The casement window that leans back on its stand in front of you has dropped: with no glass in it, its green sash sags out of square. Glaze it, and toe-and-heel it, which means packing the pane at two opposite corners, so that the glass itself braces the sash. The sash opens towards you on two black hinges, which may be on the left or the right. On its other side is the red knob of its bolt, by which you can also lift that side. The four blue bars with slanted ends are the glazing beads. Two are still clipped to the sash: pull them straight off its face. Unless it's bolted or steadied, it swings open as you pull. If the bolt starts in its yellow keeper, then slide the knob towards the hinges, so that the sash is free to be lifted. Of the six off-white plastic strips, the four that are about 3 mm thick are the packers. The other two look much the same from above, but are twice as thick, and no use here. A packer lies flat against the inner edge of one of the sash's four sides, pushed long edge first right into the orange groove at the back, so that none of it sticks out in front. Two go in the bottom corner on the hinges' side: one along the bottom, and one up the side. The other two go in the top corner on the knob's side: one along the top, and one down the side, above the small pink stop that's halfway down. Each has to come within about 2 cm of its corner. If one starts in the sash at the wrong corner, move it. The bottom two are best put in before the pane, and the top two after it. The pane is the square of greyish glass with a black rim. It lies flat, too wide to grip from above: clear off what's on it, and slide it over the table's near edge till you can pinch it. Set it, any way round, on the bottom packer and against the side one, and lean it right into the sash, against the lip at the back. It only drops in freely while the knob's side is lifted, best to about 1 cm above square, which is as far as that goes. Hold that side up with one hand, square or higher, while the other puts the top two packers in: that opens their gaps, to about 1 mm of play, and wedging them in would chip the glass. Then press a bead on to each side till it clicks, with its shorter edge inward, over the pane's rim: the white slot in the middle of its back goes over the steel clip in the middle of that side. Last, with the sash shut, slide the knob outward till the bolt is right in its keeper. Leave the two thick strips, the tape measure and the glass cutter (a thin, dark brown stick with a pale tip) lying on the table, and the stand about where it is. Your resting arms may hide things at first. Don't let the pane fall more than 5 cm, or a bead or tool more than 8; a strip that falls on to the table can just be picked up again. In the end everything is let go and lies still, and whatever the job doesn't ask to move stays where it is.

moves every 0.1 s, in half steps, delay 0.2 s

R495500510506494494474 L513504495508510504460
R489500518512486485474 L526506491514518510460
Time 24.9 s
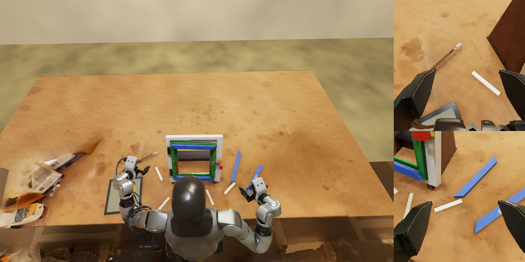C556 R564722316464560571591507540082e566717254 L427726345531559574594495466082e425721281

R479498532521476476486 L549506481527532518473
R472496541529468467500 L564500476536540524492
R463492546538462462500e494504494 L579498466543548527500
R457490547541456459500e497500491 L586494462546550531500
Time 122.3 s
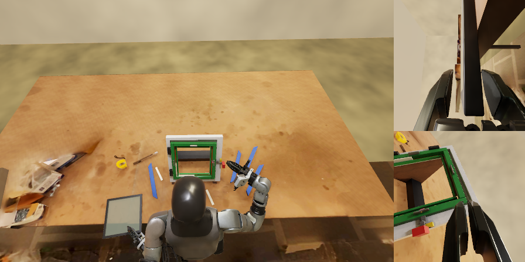C556 R539688332422502562532416543003e566722273 L412758272425501566501600500035e456714229

R507494496
R504496499
R504498499
R504498499
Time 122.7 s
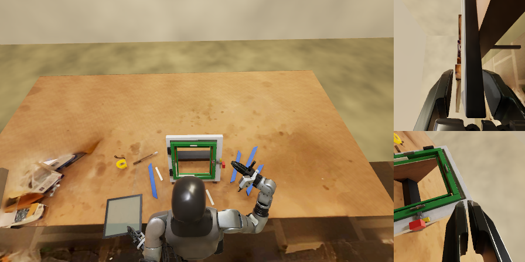C556 R541687331422500563534416542003e567721271 L412758272425500566501600500035e456714229

R504498499
R504498499
R504498499
R504498499
R504498499
R504500499
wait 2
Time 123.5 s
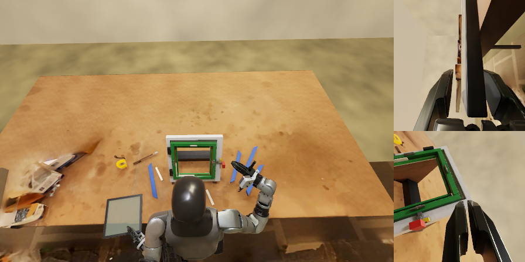C556 R541687331422500563534416543003e567721271 L412758272425500566501600500035e456714229

hold
L500500500500500500465
L501500502500500500465
L501500502500500500481
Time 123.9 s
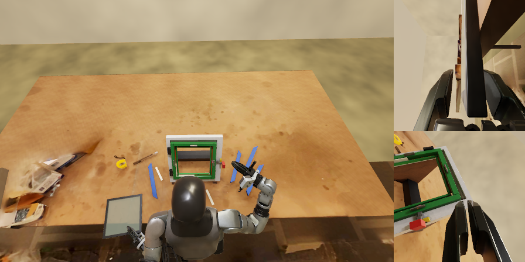C556 R542687331422500563534416543003e567721271 L412758272425500566501600500028e456714229

L500506500497498497493
L500508500499498496493
L500506500499500498493
L502486499
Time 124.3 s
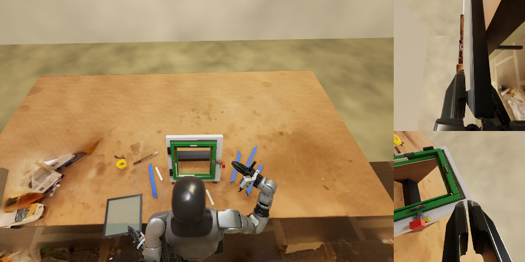C556 R542687331422500563534416543003e567721271 L412757272425499566500600501008e456713228

L502466499
L500446506
L499434515
L500422551509512501493
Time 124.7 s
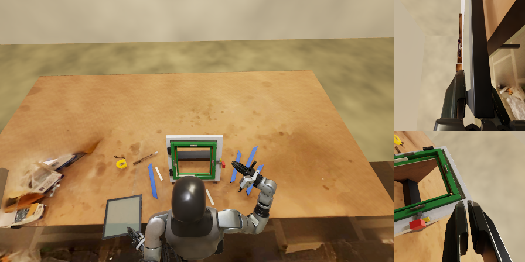C556 R542687331422500563534416543003e567721271 L412755271424502565502600498008e457710227

L499416578511520501493
L503414607515526501493
L505416614517526500493
L508420622519526500493
